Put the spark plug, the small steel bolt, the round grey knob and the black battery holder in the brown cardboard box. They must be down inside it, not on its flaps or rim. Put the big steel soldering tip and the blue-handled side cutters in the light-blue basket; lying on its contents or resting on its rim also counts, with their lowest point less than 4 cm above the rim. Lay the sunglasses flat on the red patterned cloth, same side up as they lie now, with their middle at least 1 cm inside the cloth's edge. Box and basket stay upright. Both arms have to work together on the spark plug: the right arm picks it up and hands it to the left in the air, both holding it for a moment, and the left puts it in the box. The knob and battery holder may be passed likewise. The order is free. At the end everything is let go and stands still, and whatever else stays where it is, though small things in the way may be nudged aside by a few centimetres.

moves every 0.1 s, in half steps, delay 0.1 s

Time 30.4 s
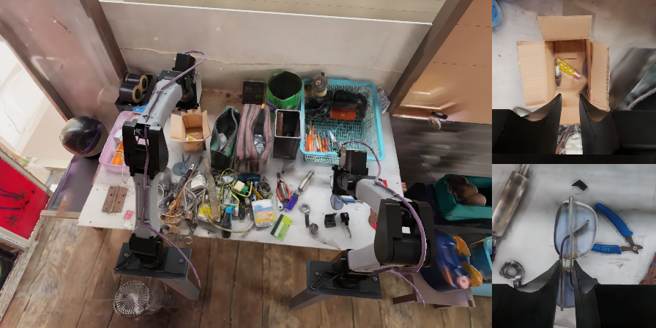C560 R588741364504585552600499493015 L452713431497586551600500507021

R593462472506488502490 L638494367490570506500
R591468472506486502490 L628486370494568504506
R591466480508486500490 L624472374498568502500
R594472488510486500490 L624472374500568502505
R598482493512486499490 L624482372500568502500
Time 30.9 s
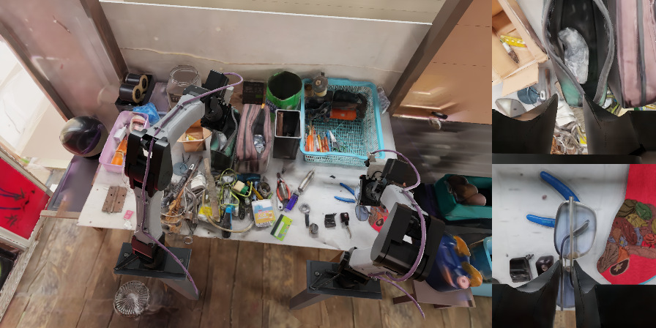C560 R608739353503587549600501492015 L479713407515589542593502464030

R596504491510486500490 L624498370498568504505
R590518488508486500490 L620504372498566504500
R580514496510486498490 L618512374498566502506
R576506506514488495490 L616514376500566502500
R561496513514488495490 L614522376498566502505
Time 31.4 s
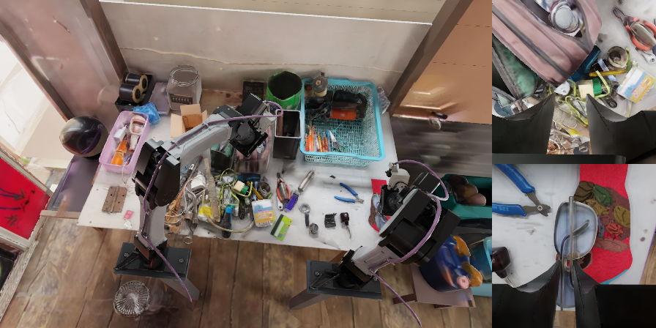C560 R625746347500588548600503494015 L506714384529591531568503427038

R549492514512492497490 L614532376498566504500
R535486518512492497490 L612552378494566506505
R527482519512496497490 L612566382494566508500
R521478519510496498490 L615566388496566504506
R519478519510498498490 L619558388496566502500
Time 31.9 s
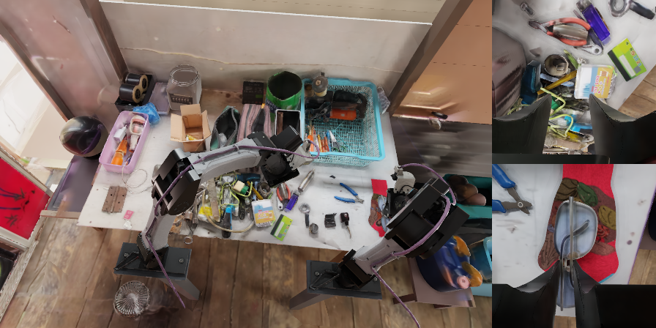C560 R630748346499587549600503498015 L530723360536592515532502405045

R519478519510500498490 L619554388496566500505
R517480517510500498490 L617558386496566502500
R515482513508500498490 L603558389496564504505
R508488510 L593556395496562504500
R506492506 L570540419496548502500
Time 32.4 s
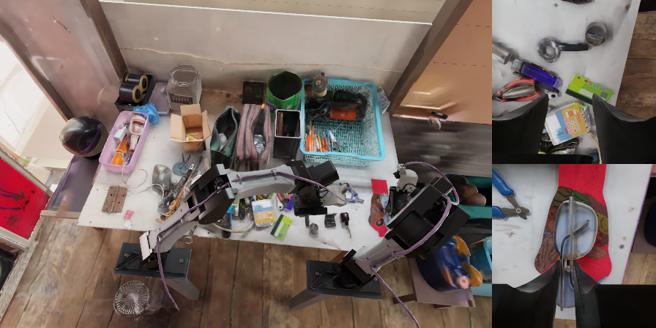C560 R632746348499585552600502498015 L554735340538593497491501400053

R502496502 L551528437498538500500
L524512461498524500500
L511504475498514500500
L501502480498508502500
L499504480498506502500
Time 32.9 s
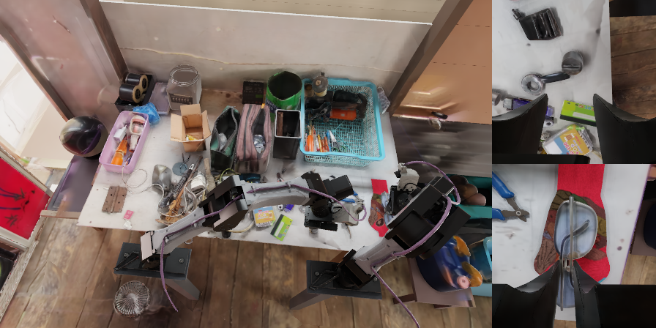C560 R632745348499585553600502498015 L563739333537592491474501403054

L497508480496506504500
L497508480496506504500
L499506482498506504500
L501504486
L502500492
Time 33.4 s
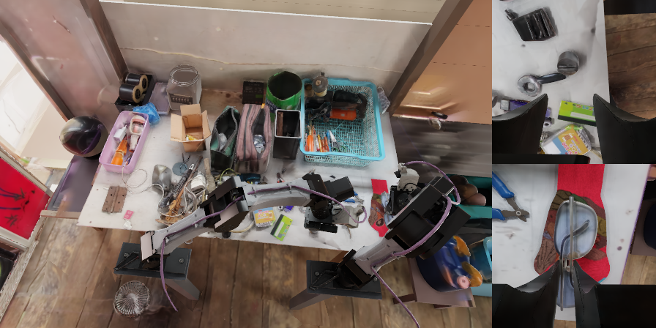C560 R632745348499585553600502498015 L562740331535593489472499404054

hold
hold
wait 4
R502508500 L502524506
R502516500 L508546508
R498530496 L513576511
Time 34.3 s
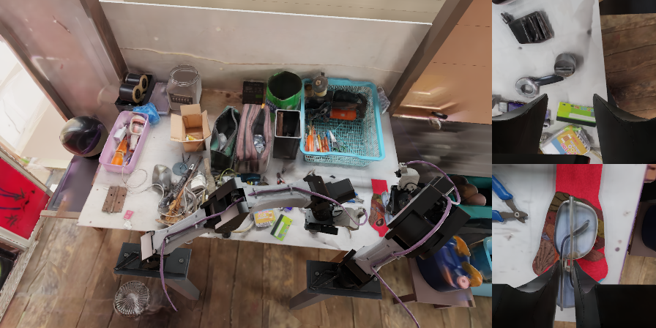C560 R633745349501584554600500498015 L563741330536593489471499404054

R492544490496500506490 L513596511
R483562485492500508490 L506586508
R473576479489500513490 L502570504
R469570477489500513490 L502540504
R471560477489500513490 L504524506
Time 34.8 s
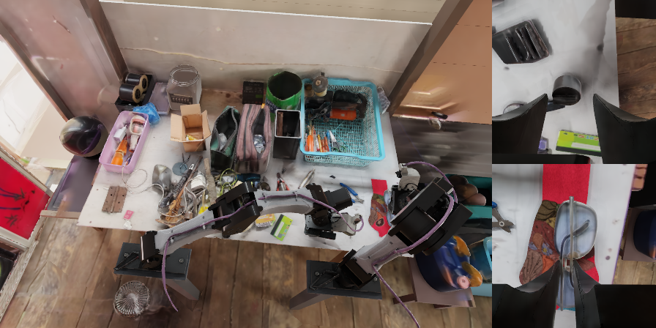C560 R636749351504582557600497498015 L566757331534593488471499404054

R473546479491500512490 L504512506
R473540479490500510490 L500510504
R473536481490500510490 L500508504
R473534479490500510490 L502506504
R473534479490500510490 L502506504
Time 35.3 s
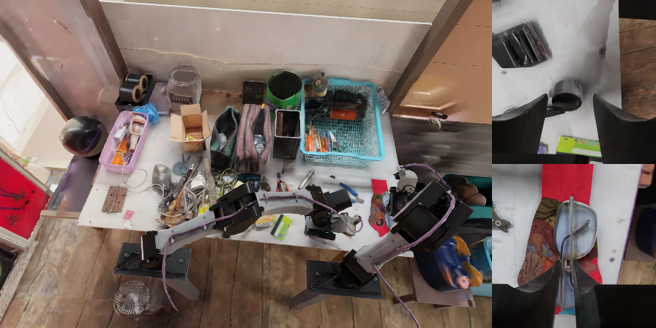C560 R636751351504582556600497498015 L566758331534593488471499404054

R473534481490500510490 L502506504
R477528485492500508490 L500506504
R488516491496500506490 L498506502
R496506496 L496506500
L496504500
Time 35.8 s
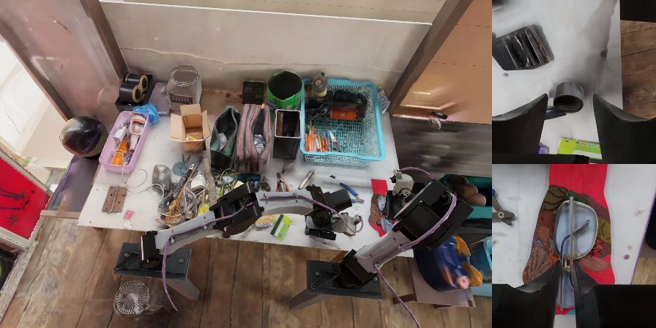C560 R633755348500585553600501498015 L567758331535593489471499404054

L496504500
L494504500
L494504500
R498500500500500500518 L494504500498500500460
R498500500500500500518 L496502500498500500460
R498500500500500500515 L496500500498500502463
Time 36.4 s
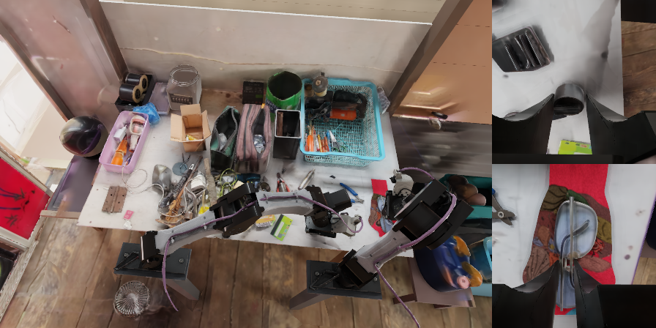C560 R632755348500585553600502498023 L567759331536593489471500404035

L494500502500498502468
R517460513506500492500 L512422505504498490468
R533420526513500485500 L531346511505498478468
R524398531513502485500 L521318515507498476490
R518382539517502483500 L523292521509498470490
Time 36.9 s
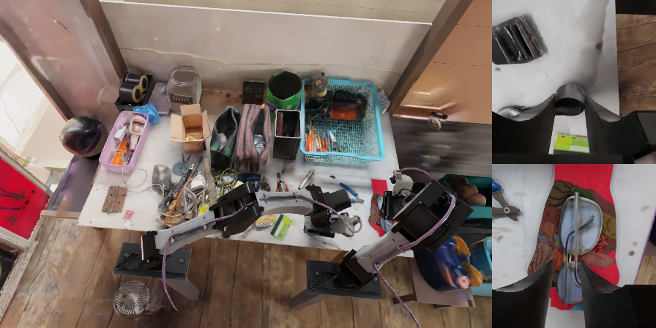C560 R632753347499585553600502498031 L565756331533594487471497404033

R476408539516512489500 L476318543507496476490
R436436543514518495500 L433362563503492484490
R408456542512526499500 L392404581502488492490
R402466535510534502500 L378426590502486494490
R406466537512540501505 L378420586504488492490
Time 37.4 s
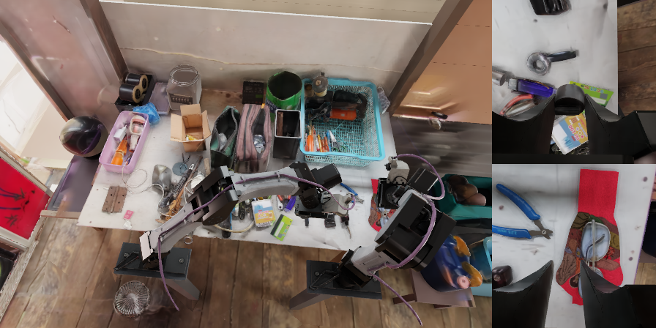C560 R621740355505580559600498494031 L552735340537592490476499403033

R412466538514542499505 L386402584505490486490
R416472538514546499505 L392390585507492482490
R418476536514546497500 L390392585507492482490
R422482536516548495500 L382402584507492486490
R426484536518550495500 L380414582505492488490
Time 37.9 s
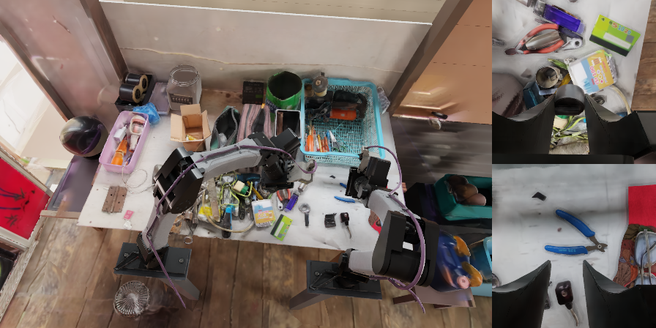C560 R598737364514577562598498481037 L525723359540591494488499401033

R428488538520552493500 L382418584508494490490
R430496541518552493500 L384422586507494488490
R432492551522552493505 L384428590507496488490
R433478567530550493505 L388430593509496488490
R439474565532546492500 L393436603511496485490
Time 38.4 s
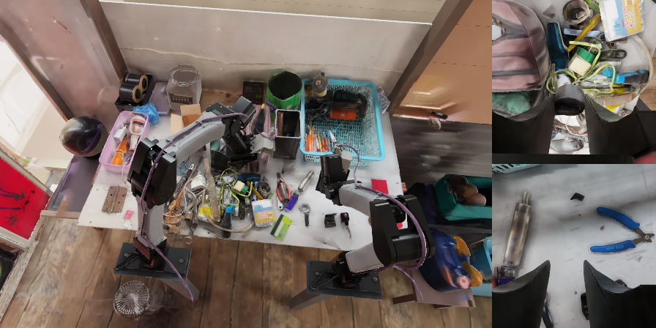C560 R578742369529574561593495462040 L496716376540591495499494400033

R449478557530540495500 L395450607511496485490
R466476546526534495500 L393476607509496488490
R476474539524528495500 L391498605508496492490
R488470533520520497500 L389502603508498492490
R493470526518514497500 L389496607510498492490
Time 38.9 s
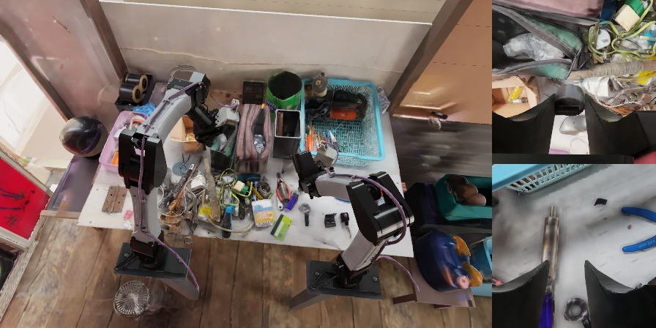C560 R568743375541568561585496447042 L470713397545589499509495401033

R499472522514510497500 L397496603512498491490
R497474520512506497500 L407502599512496491490
R495474520510506498500 L443510573510498492490
R495474520510504496500 L474516551510500494490
R497478516508504498500 L499504526508502496490
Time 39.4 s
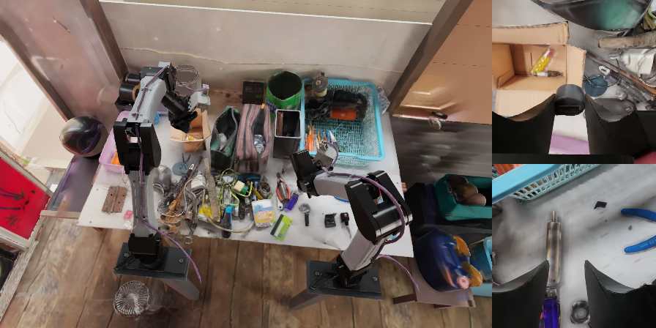C560 R568742377544565562583498444042 L449719414547588503516494401033

R500488508 L507488520510502496490
R500494504 L509482516510502496490
L509482514508502496490
L507482512508502498490
L507482512508502498490
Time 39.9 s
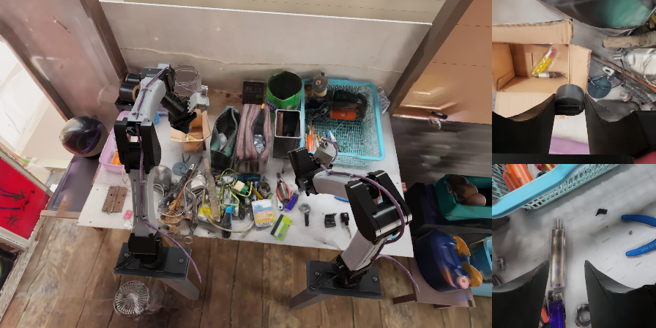C560 R568739379546563563582498442042 L449720415548588503515495401033

L507482512506502498490
L504484510506500498490
L504492504
hold
hold
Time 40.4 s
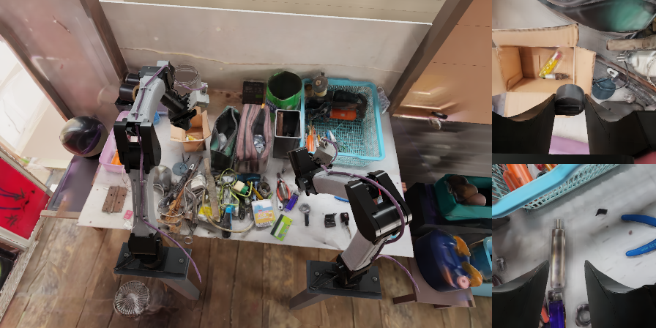C560 R568739379546563563582498442042 L449718417549587506515498401033

hold
hold
hold
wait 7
R498514502 L503526528
R496528506 L507554556
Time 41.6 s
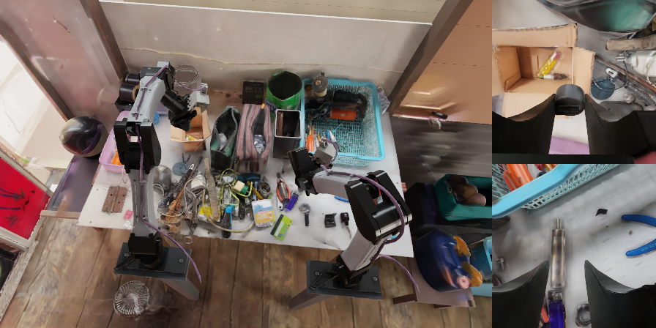C560 R568740378546563563582498442042 L449719417549587505515497401033

R492546510 L507592572
R492554510 L505624566
R494558508500498500505 L504632544
R494560506500498500505 L505624530
R498556502 L504594510
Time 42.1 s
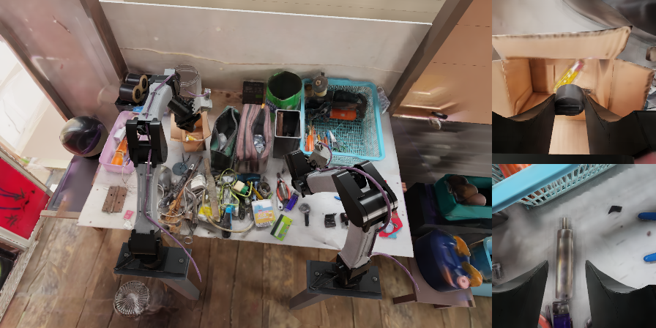C560 R566749382545563564582500443045 L450738430549587508515500401033

R500552496 L504578492492502500490
R502538496 L503560488490502500490
R502528496 L504548490492502500490
R502516496 L504538492494502500490
R502508496 L504534492
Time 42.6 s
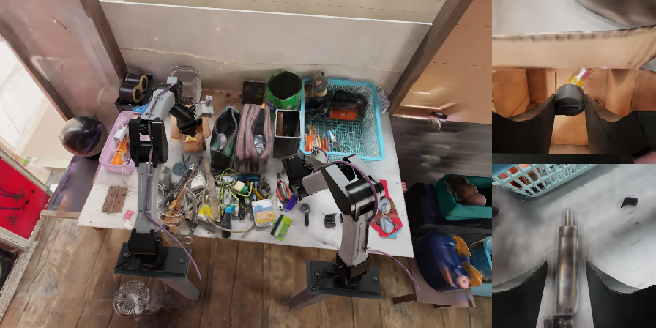C560 R565757383545563563582499443046 L450747430549587508515500401033

R502504496 L504530492494502500490
R502504496 L504528494
R502504496 L504528494
R502504496 L504528494
R504504494 L504524494
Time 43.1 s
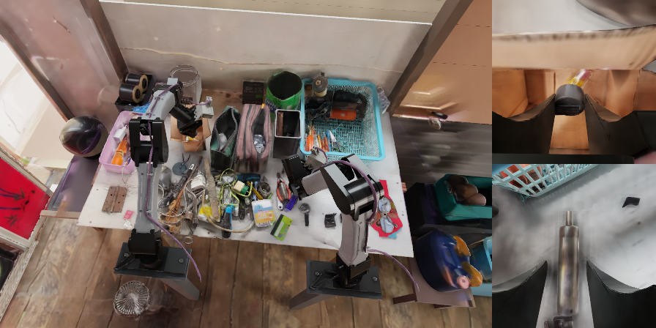C560 R565757383545563564582499443046 L450748430549587507515499401033

R504506494 L504512498
R504506492 L504502500
R504506492
R504504492
R504502494
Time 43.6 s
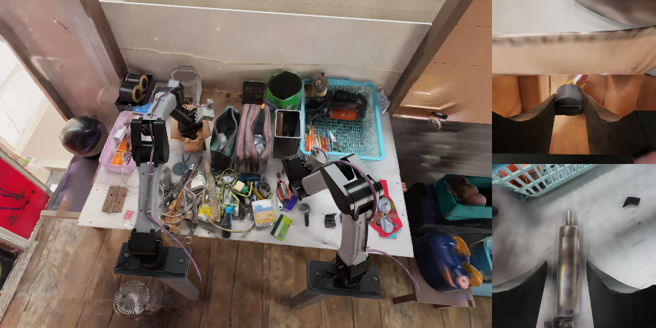C560 R565757383545563564582499443046 L450751429549587505515497401033

R502502498
hold
hold
hold
R500500500500500500460 L500500500500500500514
R500500500500500500460 L500500500500500500507
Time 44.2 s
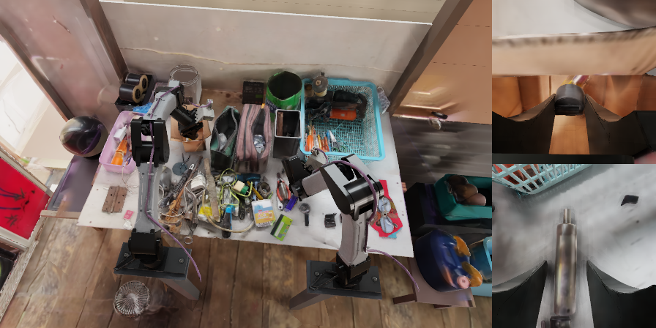C560 R565758382545563563582498443036 L450751429549587505515497401033

R500500500500500500474 L500498500500500500505
R500500500500500500478
R491456518508500504478 L501440514510500500500
R482412539518500507478 L499382528520498499500
R480390533518500507490 L501354528522498499500
